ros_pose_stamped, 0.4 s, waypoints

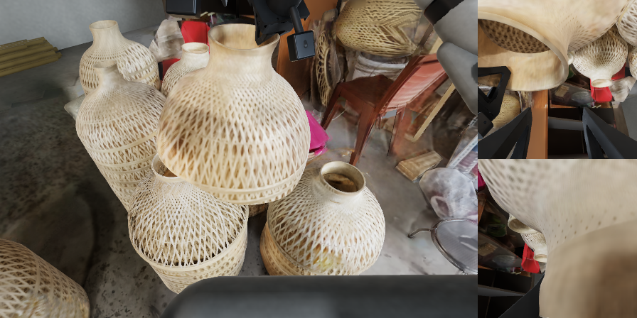R 592 9 950, 50 27 -82, -47 88 0, 12. L 547 106 1032, 57 -10 -81, 20 98 2, 46. Base. Camera 63 61 1127, 70 0 -71, -1 -100 0
right_pose: {position: {x: 0.5925, y: 0.0094, z: 0.9497}, orientation: {x: -0.232, y: 0.925, z: 0.075, w: 0.291}}
right_gripper: {position: 0.0119}
left_pose: {position: {x: 0.5471, y: 0.1059, z: 1.0320}, orientation: {x: 0.098, y: 0.947, z: -0.023, w: 0.304}}
left_gripper: {position: 0.0457}
base: {forward: 0.0000, left: 0.0000, turn_left: 0.000}

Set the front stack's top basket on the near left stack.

right_pose: {position: {x: 0.5924, y: 0.0094, z: 0.9495}, orientation: {x: -0.232, y: 0.925, z: 0.074, w: 0.292}}
right_gripper: {position: 0.0000}
left_pose: {position: {x: 0.5776, y: 0.1080, z: 0.9727}, orientation: {x: 0.102, y: 0.949, z: -0.022, w: 0.297}}
left_gripper: {position: 0.0470}
